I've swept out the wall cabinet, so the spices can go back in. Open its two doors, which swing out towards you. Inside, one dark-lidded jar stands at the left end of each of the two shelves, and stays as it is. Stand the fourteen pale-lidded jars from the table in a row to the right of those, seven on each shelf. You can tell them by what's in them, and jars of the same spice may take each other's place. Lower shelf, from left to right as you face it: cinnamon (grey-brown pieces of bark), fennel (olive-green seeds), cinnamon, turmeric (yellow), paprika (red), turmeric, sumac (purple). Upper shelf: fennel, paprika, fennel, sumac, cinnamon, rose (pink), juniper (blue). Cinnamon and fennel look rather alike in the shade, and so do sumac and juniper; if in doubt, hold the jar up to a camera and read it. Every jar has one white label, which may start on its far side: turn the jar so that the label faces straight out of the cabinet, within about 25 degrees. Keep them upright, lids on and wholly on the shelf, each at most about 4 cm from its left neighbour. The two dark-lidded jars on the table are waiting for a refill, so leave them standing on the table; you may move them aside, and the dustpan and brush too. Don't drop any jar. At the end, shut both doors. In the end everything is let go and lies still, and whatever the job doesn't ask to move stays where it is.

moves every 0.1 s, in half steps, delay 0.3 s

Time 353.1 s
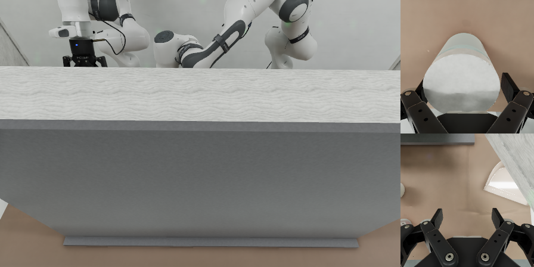C552 R398653420500588453400500501087e393604571 L471701443499600501400499493088e577596483

L506502502
L506502502
L504502502
L504502500
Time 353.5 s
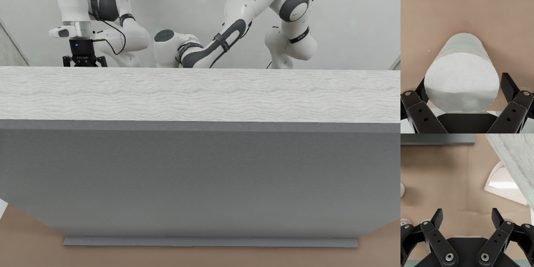C552 R398653420500588453400500501087e393604571 L471700443499600500400499493088e578595484

hold
hold
hold
hold
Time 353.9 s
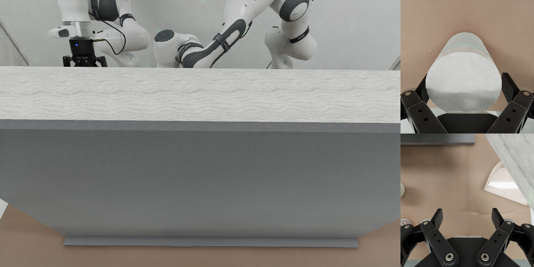C552 R398653420500588453400500501087e393604571 L471700443500600500400500493088e578595484

L502500500500500500460
L502500500500500500460
L502500500500500500460
L500500500500500500460
L500500498500500500460
L500500498500500500460
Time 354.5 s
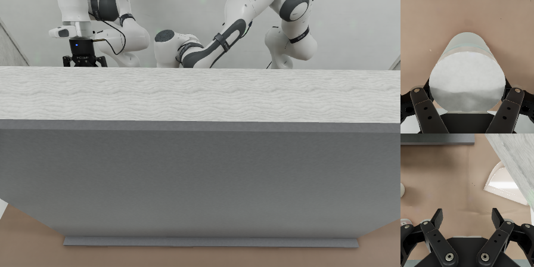C552 R398653420500588453400501501087e393604571 L472700443500600500400500493076e578595484

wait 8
L500474498
L502446498
L512430490500506500490
L520416484500512500490
L540424470502526502490
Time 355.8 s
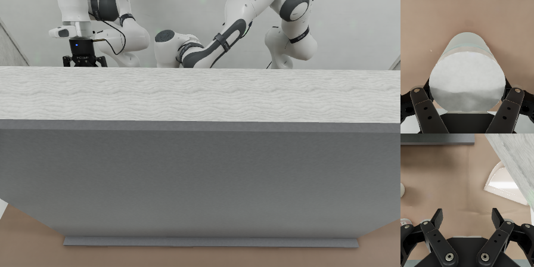C552 R398653420500588453400501501087e393604571 L472700443500600500400500493076e579595484

L558438460504536502490
L584448441506548502490
L606454429506558502490
L621458419504564502490
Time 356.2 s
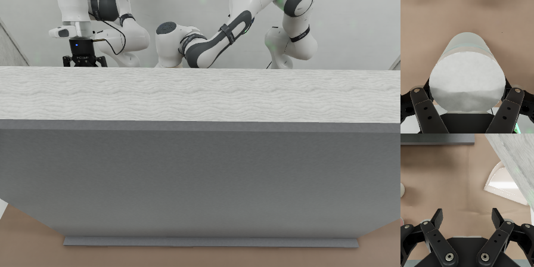C552 R398653420500588453400501501087e393604571 L477691438501600498400501499076e582592487

L627458415504568504490
L627462413502572504490
L625466413502574504490
L615478415502574504490
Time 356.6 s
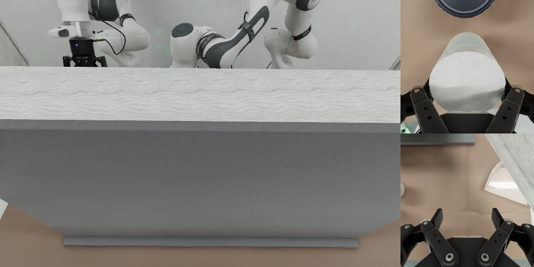C552 R398653420500588453400501501087e393604571 L493685424502600499404502527076e589589489

L603486419502572504490
L580496431502562504490
L558502444502554504490
L532510462502542504490
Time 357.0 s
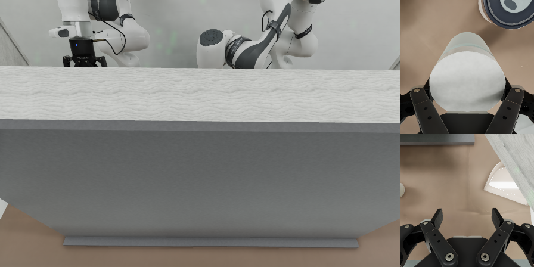C552 R398653420500588453400501501087e393604571 L517681406502600499423502563076e596586491

L514518472502532506490
L496544482502522506490
L486568486500516506490
L480574488500512506490
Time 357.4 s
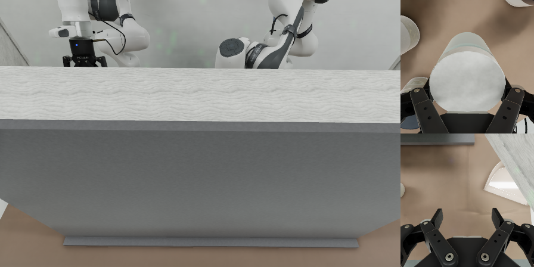C552 R398653420500588453400501501087e393604571 L528683398503600500438502578076e598586490

L478570488500510506490
L478558486498508506490
L480548484498508504490
L482534484496508504490
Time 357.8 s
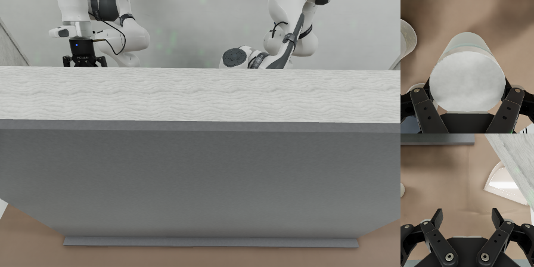C552 R398653420500588453400501501087e393604571 L529691398502600501441500581076e598587488

L484526484496508504490
L482518482496506504490
L484514484496506502490
L482510482496506502490
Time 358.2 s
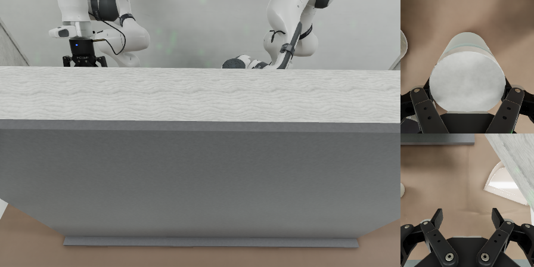C552 R398653420500588453400501501087e393604571 L528698398501600502441499581076e597588485

L482508484496506502490
L482506484496506504490
L482506484496506504490
L482506484496506504490
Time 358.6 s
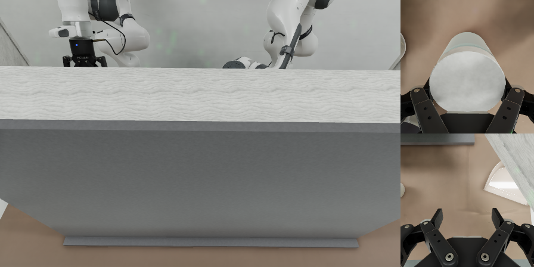C552 R398653420500588453400501501087e393604571 L529699398501600502442499581076e597588484

L482504484496506502490
L484504486496506502490
L486504490
L486500494
L490498496
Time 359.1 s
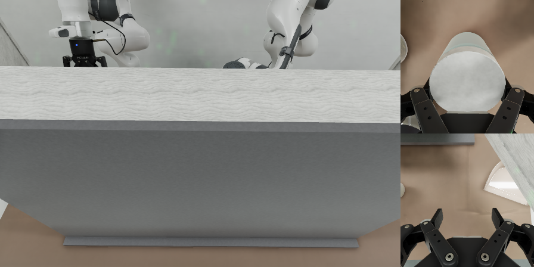C552 R398653420500588453400501501087e393604571 L528700397501600501442500582076e597589484

L492498498
L496498498
hold
hold
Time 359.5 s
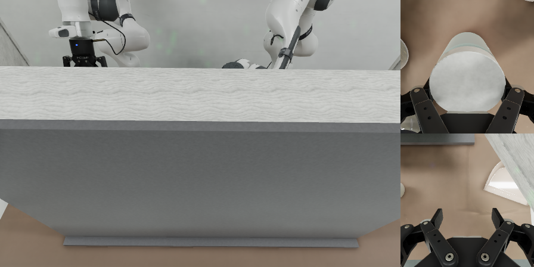C552 R398653420500588453400501501087e393604571 L527700396500600500444500583076e596589483

L502498502
L504500502
L504500504
L504500504
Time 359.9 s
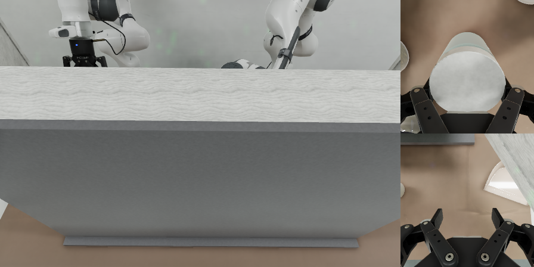C552 R398653420500588453400501501087e393604571 L526700396500600500444500583076e596589483

L504500504
L504500504
L504500504
L504500504
L504500504
L504500504
L504500502
L502498502500500500514
L502498502500500500512
L502498502500500500512
L502498502500500500508
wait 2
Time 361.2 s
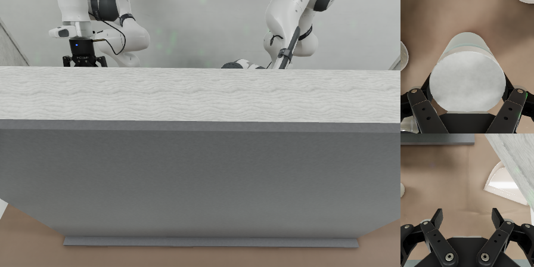C552 R398653420500588453400501501087e393604571 L526700396500600500444500583084e596589483

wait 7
L500486502
L500472502
L500456500
L498446500
L494424498
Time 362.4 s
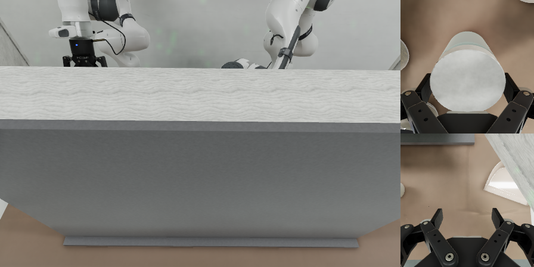C552 R398653420500588453400501501087e393604571 L527699396500600500444500583088e597589484

L490410498502498504500
L480408500502492506500
L470412504500486508500
L452430508498472510500
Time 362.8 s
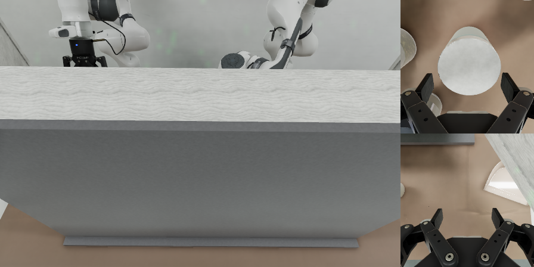C552 R398653420500588453400501501087e393604571 L528692397502600499444502583088e597587487

L438446514496458512500
L416454521494444516500
L402454525492434518500
L390450525486424518500
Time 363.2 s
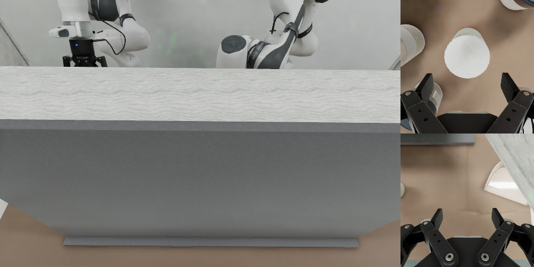C552 R398653420500588453400501501087e393604571 L525679397500600497438503578088e598586491

L384446523480418518500
L396452519474416516500
L410458515468418514500
L432474510464424512500
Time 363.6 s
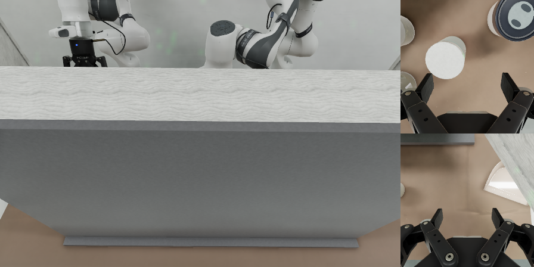C552 R398653420500588453400500501087e393604571 L511671402496599489413502548088e597585494

L450488506460428510500
L472506504458434508500
L490522506456440506500
L510538506454446502500
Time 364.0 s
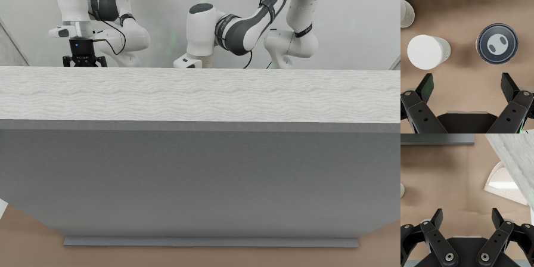C552 R398653420500588453400500501087e393604571 L501666405500596473401503514088e595585496

L526548506452452500500
L546562504452460496500
L564570506452464492500
L574576503454470488500
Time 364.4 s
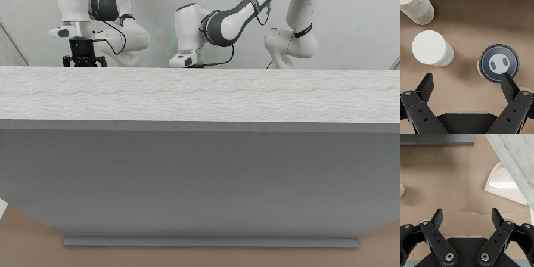C552 R398653420500588453400500501087e393604571 L501668406512587453402503482088e594585498

L578576503458476488500
L564568504466484490500
L548560502472488492500
L522542500484494496500
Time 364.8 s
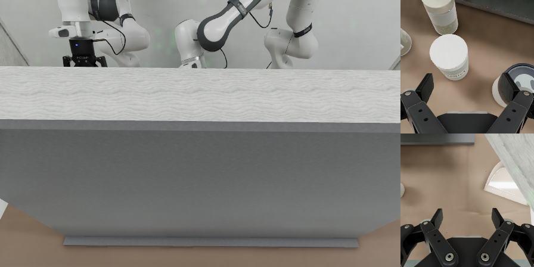C552 R398653420500588453400500501087e393604571 L512678406527572436407502463088e593585499

L500526500492496500500
L486516498
L482512496
L480512496
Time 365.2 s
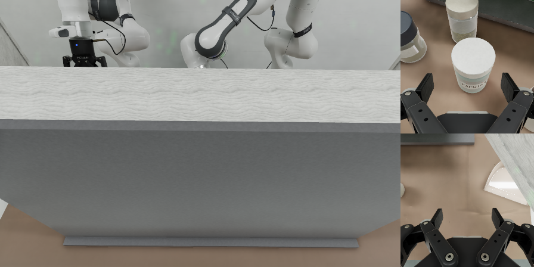C552 R398653420500588453400500501087e393604571 L522685407535561429410502457088e592585499

L480512496
L482512498
L484512496
L490508494
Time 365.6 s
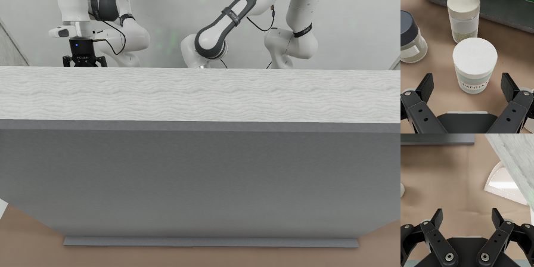C552 R398653420500588453400500501087e393604571 L522685407535560428410501457088e592585499

L494504494
L498500496
hold
L502496502
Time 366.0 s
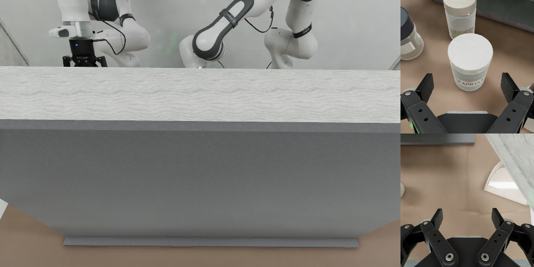C552 R398653420500588453400500501087e393604571 L520687407535560428410500457088e591586497

L502496504
L504496504
L504496502
L504496502
L504496502
L504496502
L504496502
L504496502
L504496502
L504496502
L504496502
L504498502
L504500502
L504500502
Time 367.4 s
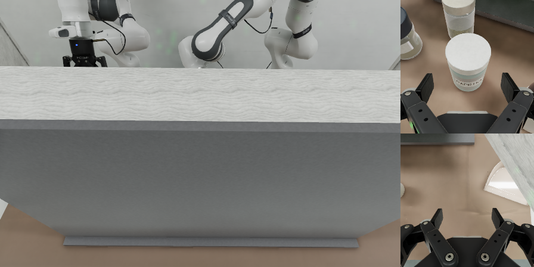C552 R398653420500588453400500501087e393604571 L519687406535561428410500456088e590586497

hold
hold
hold
hold
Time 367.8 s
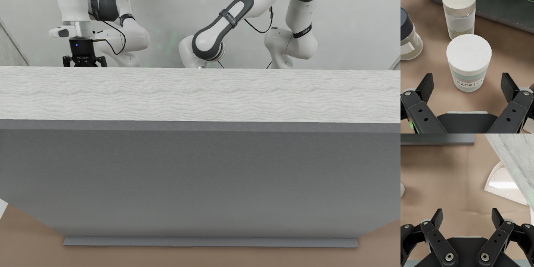C552 R398653420500588453400500501087e393604571 L520686406535560428410500456088e591586497

hold
L504514484
L510524468
L514536452
L512548440
L506556442
L502560446
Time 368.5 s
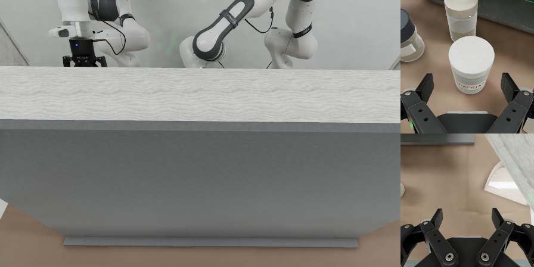C552 R398653420500588453400500501087e393604571 L522687404536559428410501456088e591586496

L498558452
L494552456
L494548460
L498546462
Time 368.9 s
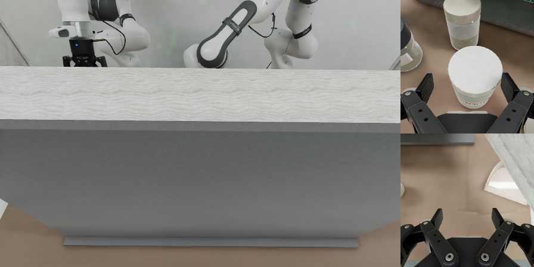C552 R398653420500588453400500501087e393604571 L526691398536559428410502456088e591587493

L494540468
L490534476
L486530482
L482526484
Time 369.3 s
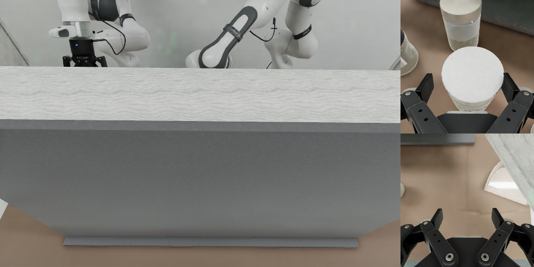C552 R398653420500588453400500501087e393604571 L528694394536559428410502457088e590588491

L482524484
L484522484
L486516488
L492508492
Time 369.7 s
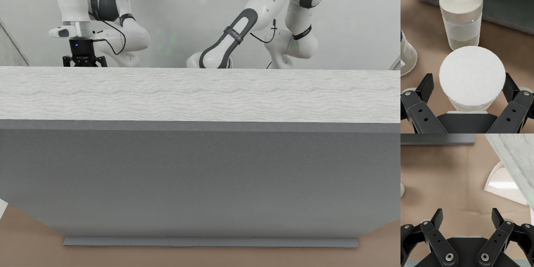C552 R398653420500588453400500501087e393604571 L528696393536560428410501457088e590588489

L496500496
L498494500
L500492504
L500492504
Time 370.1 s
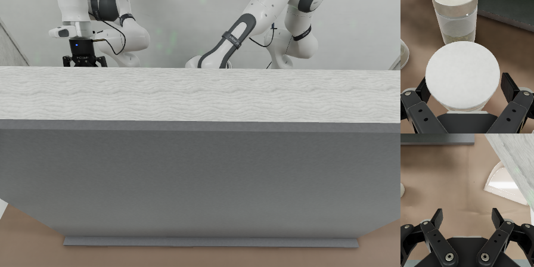C552 R398653420500588453400500501087e393604571 L526699391535561429410500456088e588590486

L502494504
L502494504498502500460
L502494504498502500460
L502494504498502500460
L504494506498500500460
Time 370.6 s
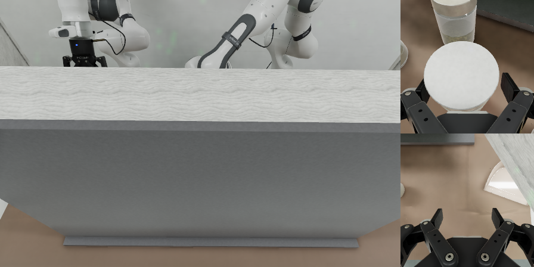C552 R398653420500588453400500501087e393604571 L526699391535561429410500456088e588590486

L504494506498500500460
L504494506498500500460
L504494506
L504494506
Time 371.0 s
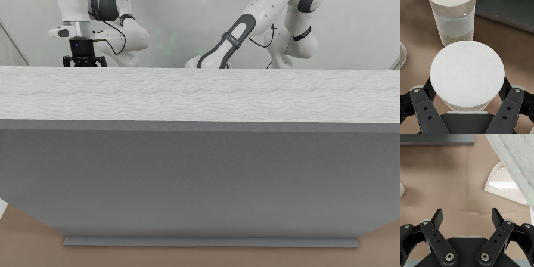C552 R398653420500588453400500501087e393604571 L526699391534561428410500457076e588590486

L504494504
L502494502
L502494498
L500496498
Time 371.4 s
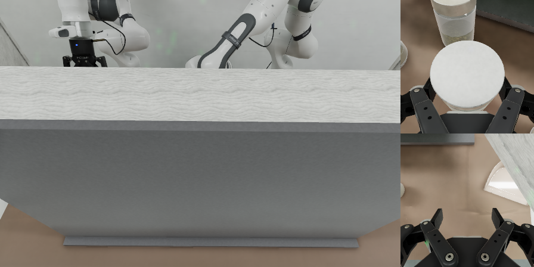C552 R398653420500588453400500501087e393604571 L526699391534560428410500457076e588590486

hold
hold
L500472496
L500444496
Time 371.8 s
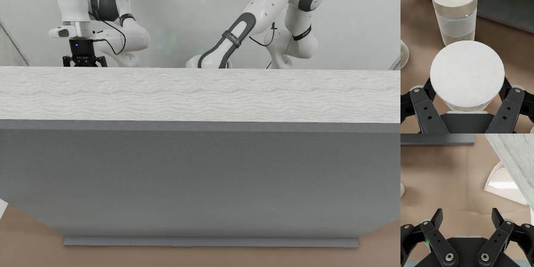C552 R398653420500588453400500501087e393604571 L526698392534560428410499457076e589589487

L506402480502504498490
L514368466504508498490
L524348448506514498490
L532342434506516498490
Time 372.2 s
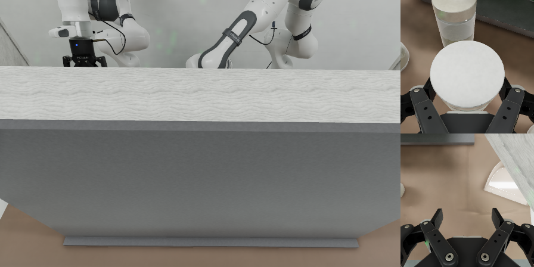C552 R398653420500588453400500501087e393604571 L526695391534559427410498457076e590589489

L537344426506518498490
L537350424506520498490
L535356424506522500490
L533358424506522500490
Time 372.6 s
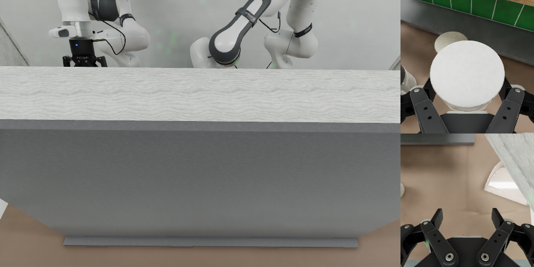C552 R398653420500588453400500501087e393604571 L528672384529558424407499463076e596585498

L533358424506524500490
L533356424506524498490
L535356422506526498490
L539356422506526498490
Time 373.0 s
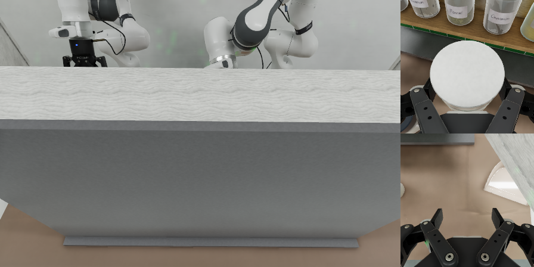C552 R398653420500588453400500501087e393604571 L535649373521558422404499473076e602582506

L541356422504528500490
L545356422504530500490
L547362426502532500490
L550366430502532500490
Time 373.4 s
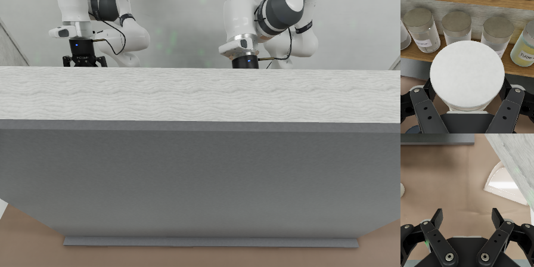C552 R398653420500588453400500501087e393604571 L542623362510559420401500487076e605582509

L544390440502528500490
L536412450502526498490
L516450462502518498490
L498480472502512500490
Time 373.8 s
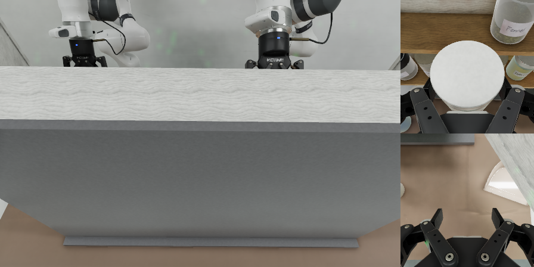C552 R398653420500588453400500501087e393604571 L550604354500560420400500500076e608582508

L486500478502508500490
L480510480504508500490
L482510480504508500490
L484510480504506502490
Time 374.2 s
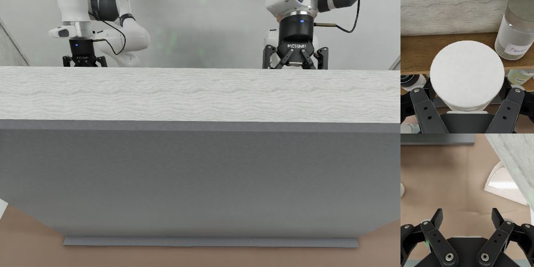C552 R398653420500588453400500501087e393604571 L556595351495559419400501506076e609581508

L488508478
L490504478
L492500482
L496498490
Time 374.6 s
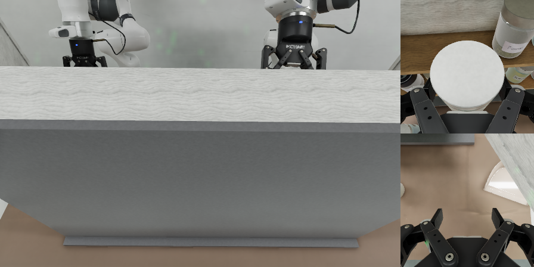C552 R398653420500588453400500501087e393604571 L554595351494560420400500508076e608582507

L498496498
L502496504
L502498506
L504500506
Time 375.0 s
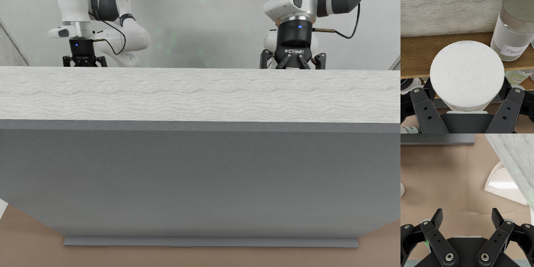C552 R398653420500588453400500501087e393604571 L553596348493561421400500509076e608582504

L502500506
L502500506
L502502484
L502502460
L502504436
L497504412
L495506398
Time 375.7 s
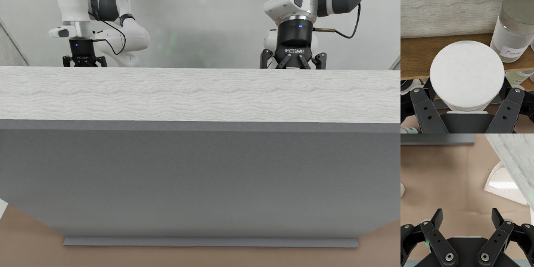C552 R398653420500588453400500501087e393604571 L553596348493560421400500509076e607582503

L493506390
L493504390
L495502392
L497500398
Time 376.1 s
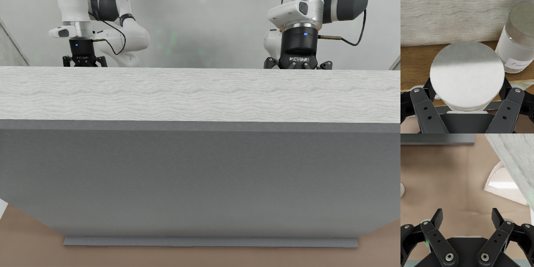C552 R398653420500588453400500501087e393604571 L554596337492561421400500509076e605584495

L501500406
L504506432
L504508456
L506512478
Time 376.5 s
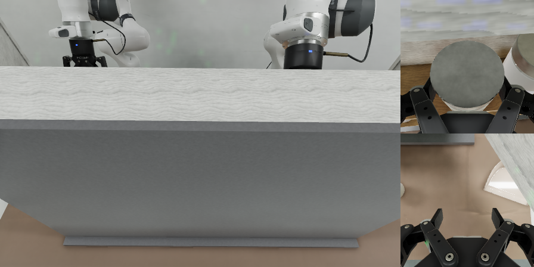C552 R398653420500588453400500501087e393604571 L553597326492560420401500510076e602588484

L506512490
L508510496
L508508496
L508508496
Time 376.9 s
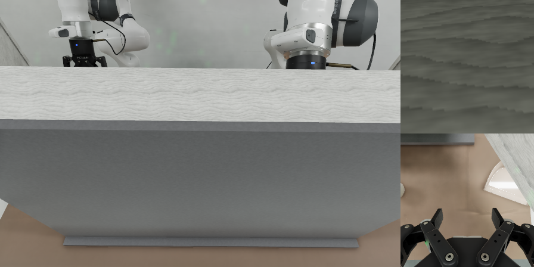C552 R398653420500588453400500501087e393604571 L552598319492559420401500510076e600591477

L508508496
L508508496
L508508496
L508506496
L504504496
L500502496
L498500496
hold
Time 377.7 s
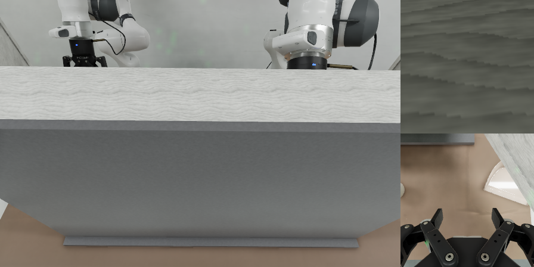C552 R398653420500588453400500501087e393604571 L553599319493560421400500509076e600591477

hold
hold
hold
hold
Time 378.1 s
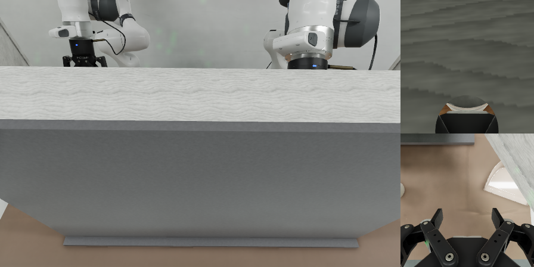C552 R398653420500588453400500501087e393604571 L553599319493561421400500509076e600591476

L500500502500500498514
L500500502500500498512
L500500502500500498512
L500500502500500498508
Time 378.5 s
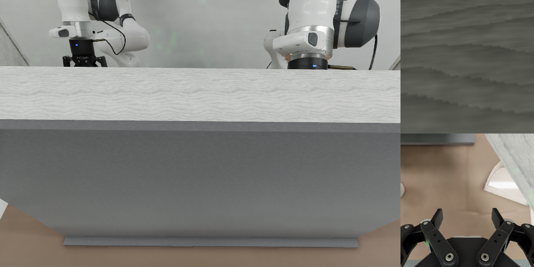C552 R398653420500588453400500501087e393604571 L553599318493561421400500509076e600591476

L502508502
L502512502
L502512502
L500510502
